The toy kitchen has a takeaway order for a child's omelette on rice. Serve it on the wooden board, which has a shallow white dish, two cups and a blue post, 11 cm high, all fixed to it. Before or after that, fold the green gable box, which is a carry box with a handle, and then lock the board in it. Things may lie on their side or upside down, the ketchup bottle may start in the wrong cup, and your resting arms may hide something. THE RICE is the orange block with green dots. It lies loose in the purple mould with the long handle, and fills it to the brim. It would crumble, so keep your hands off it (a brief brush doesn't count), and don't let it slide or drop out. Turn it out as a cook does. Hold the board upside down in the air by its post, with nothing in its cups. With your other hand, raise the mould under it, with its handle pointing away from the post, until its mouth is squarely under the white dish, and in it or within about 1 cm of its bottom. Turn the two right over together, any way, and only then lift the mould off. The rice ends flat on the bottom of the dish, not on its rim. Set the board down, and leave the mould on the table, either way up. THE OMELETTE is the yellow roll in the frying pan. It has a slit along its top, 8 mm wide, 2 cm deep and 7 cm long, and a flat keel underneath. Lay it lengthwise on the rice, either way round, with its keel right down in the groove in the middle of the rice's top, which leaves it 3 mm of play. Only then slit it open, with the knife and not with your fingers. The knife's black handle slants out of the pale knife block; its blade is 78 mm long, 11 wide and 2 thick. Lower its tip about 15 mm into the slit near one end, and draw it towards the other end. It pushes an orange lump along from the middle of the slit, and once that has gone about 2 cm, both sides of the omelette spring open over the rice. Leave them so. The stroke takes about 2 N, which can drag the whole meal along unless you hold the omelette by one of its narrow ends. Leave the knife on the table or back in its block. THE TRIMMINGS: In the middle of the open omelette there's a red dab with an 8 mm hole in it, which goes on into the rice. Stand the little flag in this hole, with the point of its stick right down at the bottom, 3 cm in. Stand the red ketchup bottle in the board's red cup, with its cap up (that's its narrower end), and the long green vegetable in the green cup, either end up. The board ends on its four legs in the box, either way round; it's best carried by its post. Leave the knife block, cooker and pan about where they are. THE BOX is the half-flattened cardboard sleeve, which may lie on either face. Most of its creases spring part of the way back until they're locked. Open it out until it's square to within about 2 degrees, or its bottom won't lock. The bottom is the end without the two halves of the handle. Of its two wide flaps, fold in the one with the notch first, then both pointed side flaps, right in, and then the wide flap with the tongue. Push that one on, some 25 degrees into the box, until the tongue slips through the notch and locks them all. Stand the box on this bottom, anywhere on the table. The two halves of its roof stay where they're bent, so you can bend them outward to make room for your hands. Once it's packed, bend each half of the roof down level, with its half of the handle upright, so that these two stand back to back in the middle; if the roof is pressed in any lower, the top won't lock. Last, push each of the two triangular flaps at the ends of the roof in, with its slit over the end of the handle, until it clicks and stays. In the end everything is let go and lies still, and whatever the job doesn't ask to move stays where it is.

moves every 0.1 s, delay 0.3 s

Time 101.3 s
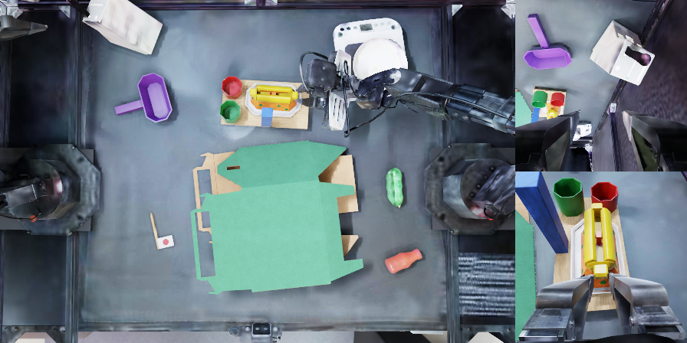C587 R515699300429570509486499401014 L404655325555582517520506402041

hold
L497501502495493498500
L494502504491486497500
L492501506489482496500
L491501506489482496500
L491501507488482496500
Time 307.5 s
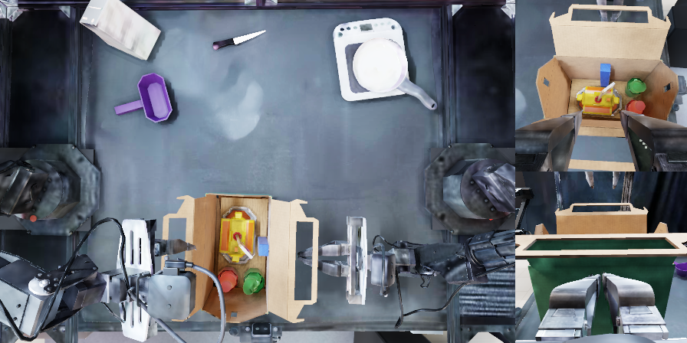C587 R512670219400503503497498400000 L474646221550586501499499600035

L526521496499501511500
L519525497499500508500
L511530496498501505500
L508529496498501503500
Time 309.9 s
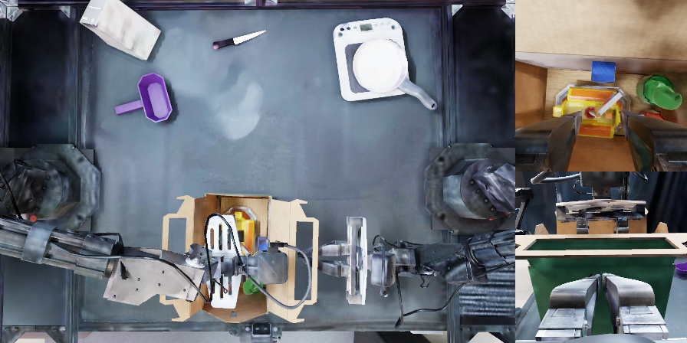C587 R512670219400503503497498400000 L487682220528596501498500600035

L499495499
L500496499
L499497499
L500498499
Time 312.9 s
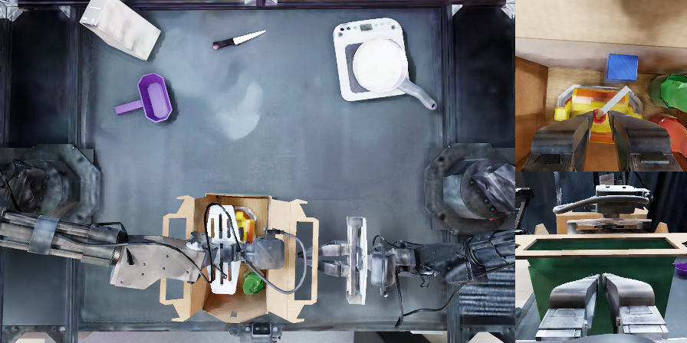C587 R512670219400503503497498400000 L487689223529596499498501600012

L501501502
L500501502
L500501502
hold
hold
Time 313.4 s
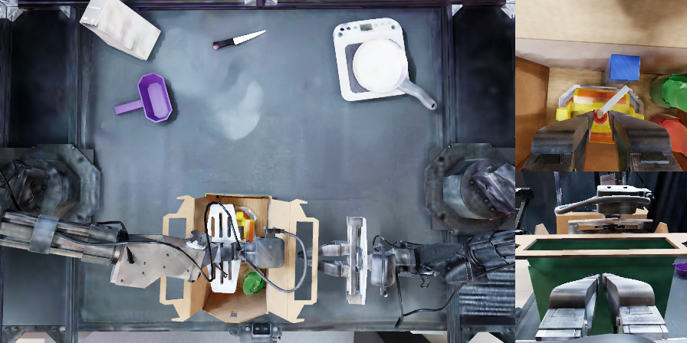C587 R512670219400503503497498400000 L487689224529596499498501600012

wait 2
L499501500500500500528
L500501500501500500528
L500501500500500500517
hold
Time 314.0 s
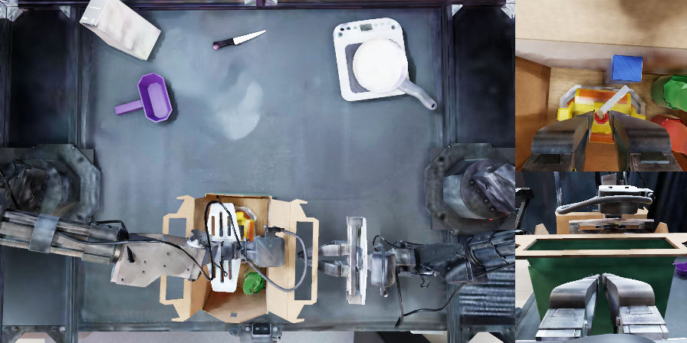C587 R512670219400503503497498400000 L487689224529596499498501600017

L500500498
hold
hold
L499489497
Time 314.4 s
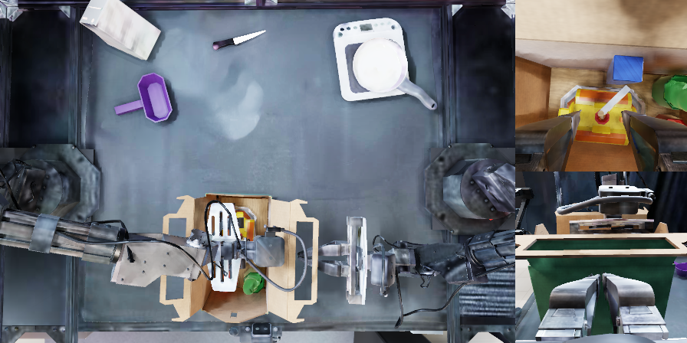C587 R512670219400503503497498400000 L487689224529596500498501600039

L498477496
L499467494
L501461493
L501472493
L501483495
L502491496
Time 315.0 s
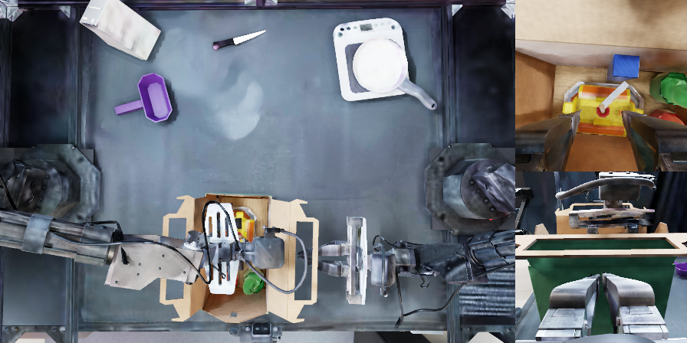C587 R512670219400503503497498400000 L486683225528596500497500600039

L502493497
L503493497
L502494497
L501495496
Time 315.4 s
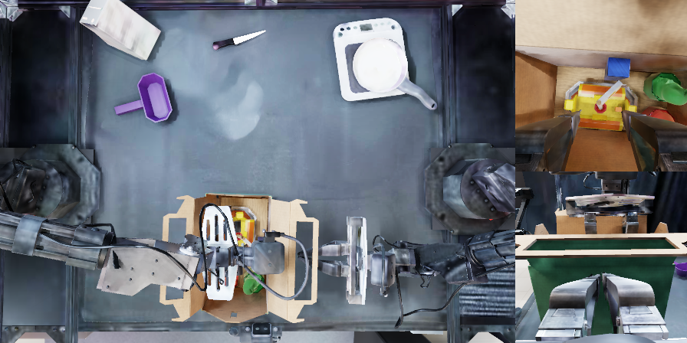C587 R512670219400503503497498400000 L486680224528596500498500600039

L501496498
L501498499
hold
hold
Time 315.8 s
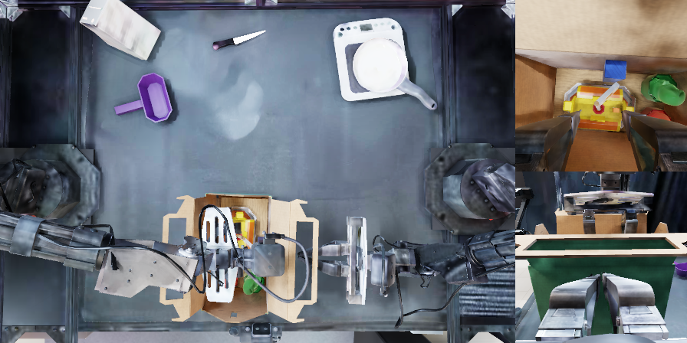C587 R512670219400503503497498400000 L486678223529596500498501600039

hold
L500483499
L501466499
L499454499500500499500
L497451498
L491452497501501495500
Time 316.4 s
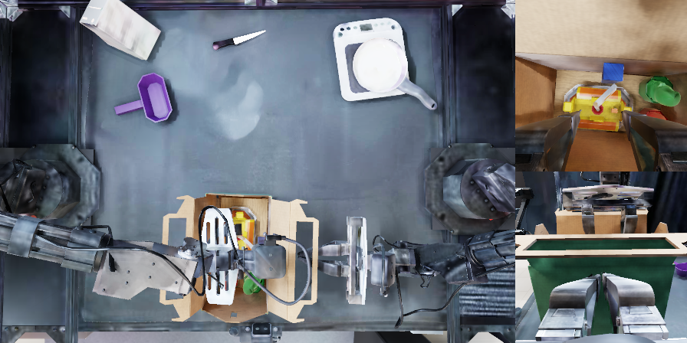C587 R512670219400503503497498400000 L487673223529596500497501600039

L485453496501502493500
L475457496500502487500
L468463497500501484500
L471478500501501486500
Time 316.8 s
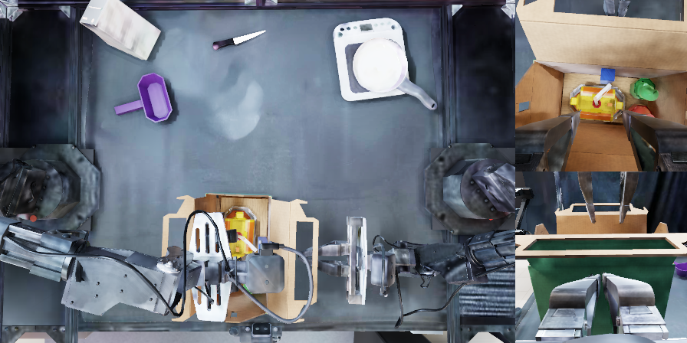C587 R512670219400503503497498400000 L485658222533594500498501600039

L479492501501501491500
L487502503502500495500
L491505503502500497500
L493506501502500498500
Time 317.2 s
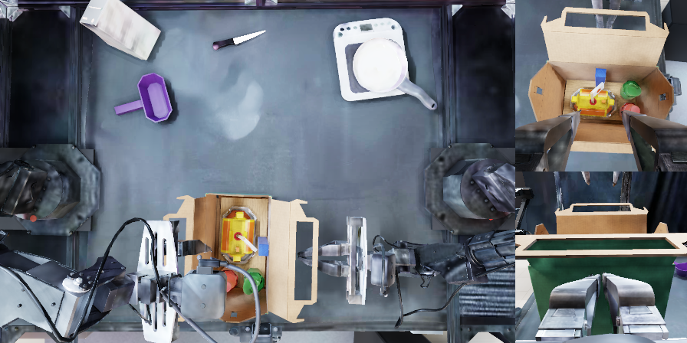C587 R512670219400503503497498400000 L475643220551586498500503600039

L493506500502500498500
L493506501502500498500
L493506501502501498500
L495507501
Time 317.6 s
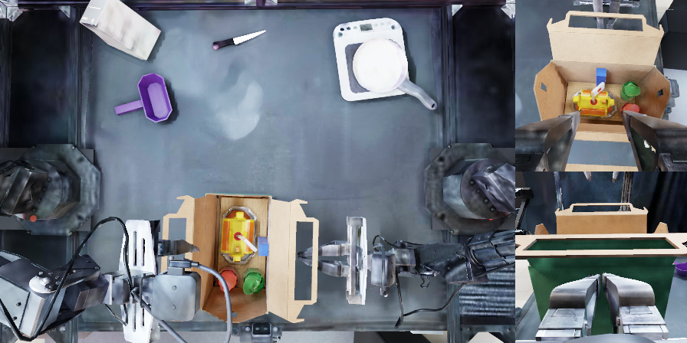C587 R512670219400503503497498400000 L471641221556583498499503600039

L498509501
L501510501
L502510501
L502511501
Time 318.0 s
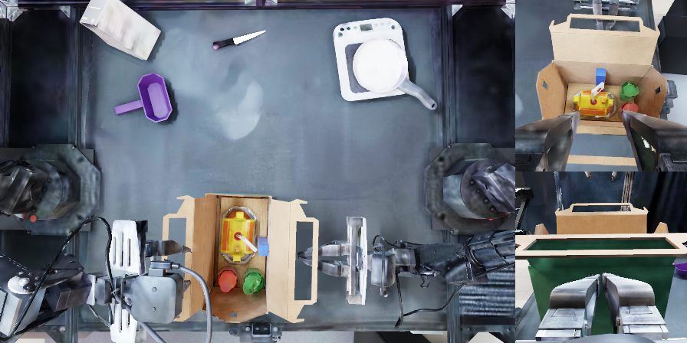C587 R512670219400503503497498400000 L469640221559581498500503600039

L501509500
L502507501
L501504500
L501503500
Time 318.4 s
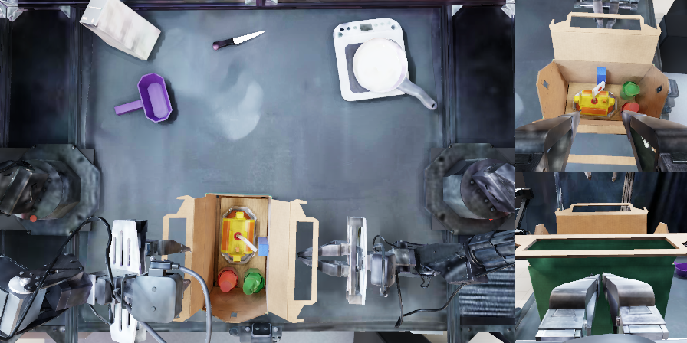C587 R512670219400503503497498400000 L469641221558581498500502600039

hold
hold
hold
hold
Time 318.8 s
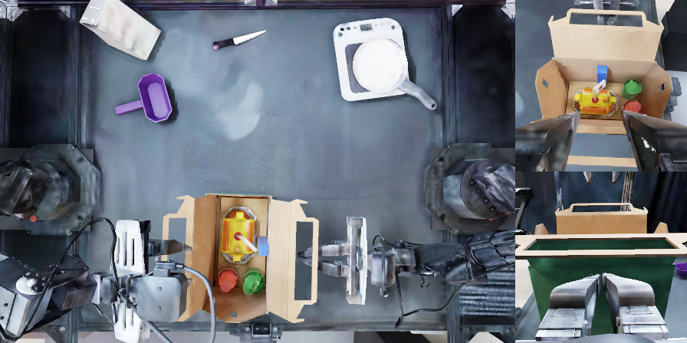C587 R512670219400503503497498400000 L469643221557582499500501600039

L514506500500499506461
L527512500500499513461
L526509501500499512475
L522509500499500513495
L519510496499501516500
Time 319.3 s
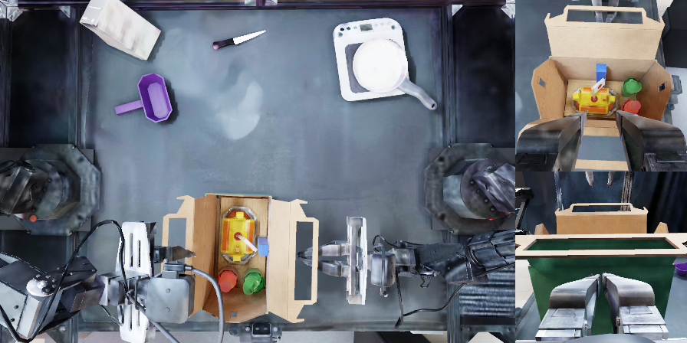C587 R512670219400503503497498400000 L473646220551586500500500600006

L519516494500502517500
L517519494500502516500
L513525495499501510500
L510530497499500504500
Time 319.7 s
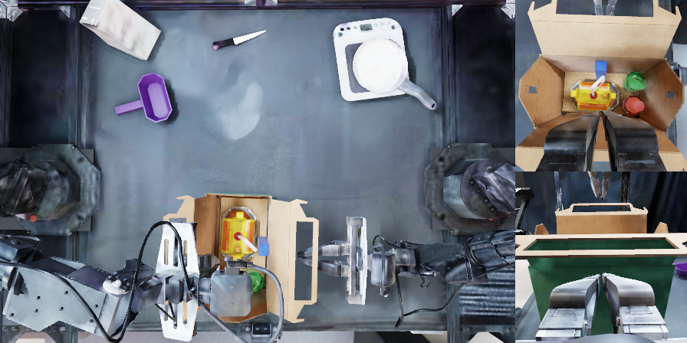C587 R512670219400503503497498400000 L480652219533594500501500600000

L507524498
L503529499
L501533501
L500524501
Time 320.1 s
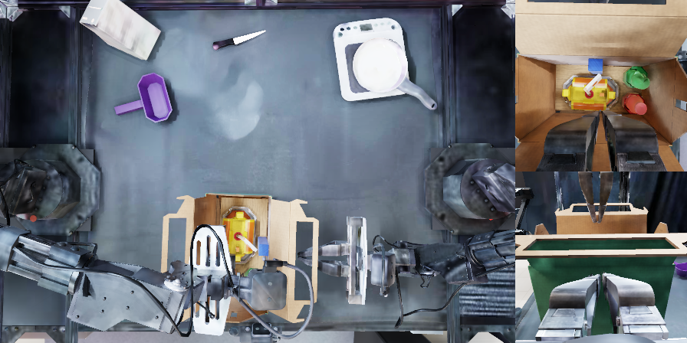C587 R512670219400503503497498400000 L484661218524597500502500600000

L500525501
L500530501
L500523502
L500524501
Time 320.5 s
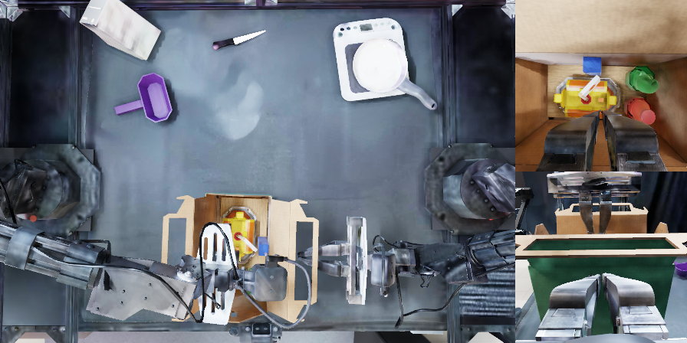C587 R512670219400503503497498400000 L484673217524597499503500600000

L500526501
L501523502
L501517501
L500515502
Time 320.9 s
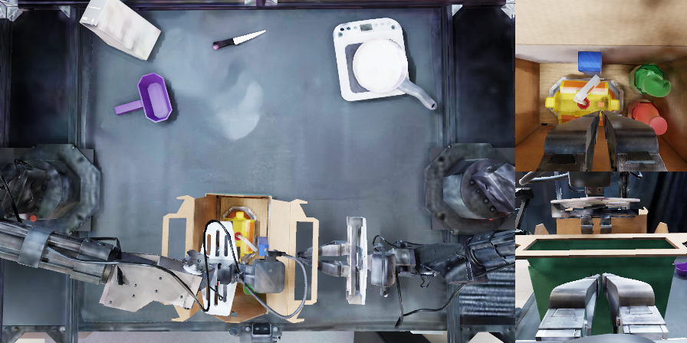C587 R512670219400503503497498400000 L484682217524597499503500600000

L500514501
L500512501
L500508502
L500505502
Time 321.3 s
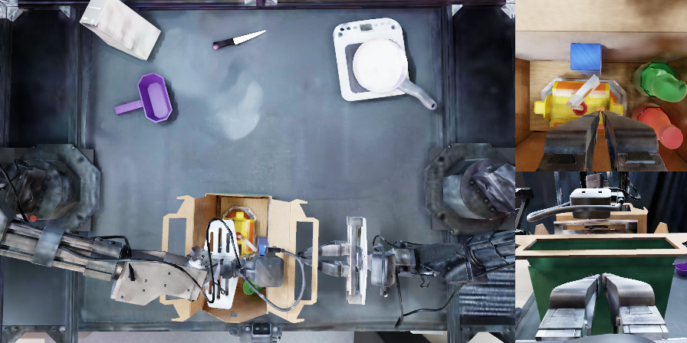C587 R512670219400503503497498400000 L484691217524597499503500600000

L500502501
L500501501
L500501501
L499502501
